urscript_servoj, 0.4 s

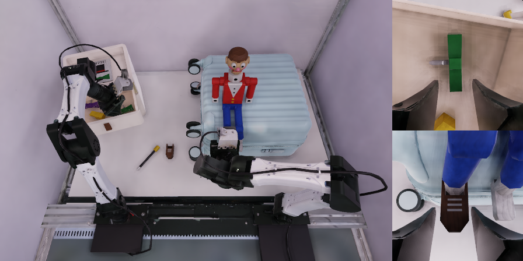R joints 75 74 52 -41 63 58, 197 -89 188, 92 -2 -40, -1 -100 2, 45. L joints 12 110 107 -80 28 72, 378 333 192, 20 -45 -87, -89 -45 2, 41. Camera -198 -24 971, 52 4 -85, 1 -100 -4
servoj([1.3140, 1.2844, 0.9105, -0.7229, 1.1003, 1.0175]) # right
rq_move(121) # right
servoj([0.2044, 1.9239, 1.8711, -1.4012, 0.4910, 1.2637]) # left
rq_move(131) # left

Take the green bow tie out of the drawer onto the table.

rq_move(119) # right
servoj([0.1888, 1.8945, 1.8155, -1.3464, 0.4873, 1.2583]) # left
rq_move(134) # left
